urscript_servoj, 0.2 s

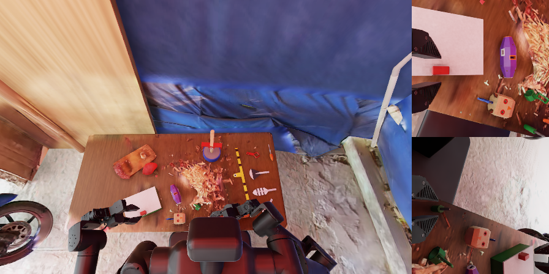R joints 16 -43 26 -145 15 33 76, 160 -13 91, -23 67 -70, 95 33 0, 22. L joints 58 38 52 -134 1 21 -81, 203 376 109, 19 -44 -88, -92 -38 -1, 37. Camera 64 8 1268, 45 1 -90, -1 -100 -1
servoj([0.2796, -0.7479, 0.4514, -2.5364, 0.2679, 0.5701, 1.3318]) # right
rq_move(202) # right
servoj([1.0092, 0.6671, 0.9122, -2.3440, 0.0200, 0.3616, -1.4081]) # left
rq_move(167) # left

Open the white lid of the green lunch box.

rq_move(204) # right
servoj([1.0066, 0.6738, 0.8678, -2.3390, 0.0029, 0.3628, -1.3739]) # left
rq_move(168) # left
